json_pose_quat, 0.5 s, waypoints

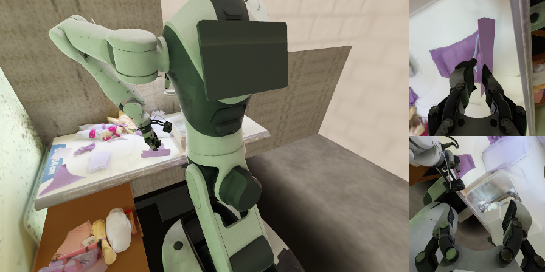R 305 51 327, 14 26 -96, 79 -60 -5, 90. L 238 185 37, -9 -22 -97, -92 40 0, 8. Camera -576 353 629, 73 -41 -55, -49 -87 0
{"right": {"position": [0.305, 0.051, 0.327], "rotation": [0.089, -0.888, -0.436, -0.121], "gripper": 0.090}, "left": {"position": [0.238, 0.185, 0.037], "rotation": [0.099, 0.544, -0.831, 0.067], "gripper": 0.008}}

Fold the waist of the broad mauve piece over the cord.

{"right": {"position": [0.306, 0.051, 0.327], "rotation": [0.088, -0.888, -0.435, -0.120]}, "left": {"position": [0.238, 0.181, 0.027], "rotation": [0.103, 0.541, -0.832, 0.067], "gripper": 0.022}}
